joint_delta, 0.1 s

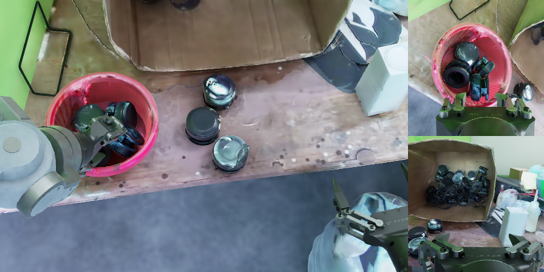R joints -98 81 34 127 9 -14 -5, 421 -219 151, 95 12 -28, 13 -99 0, 103. L joints -17 -30 68 -108 -157 -6 -43, 523 159 107, 45 -28 -85, 50 -71 50, 55. Camera 117 51 967, 42 -4 -90, -9 -100 0

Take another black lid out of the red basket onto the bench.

L538481473525515502498499
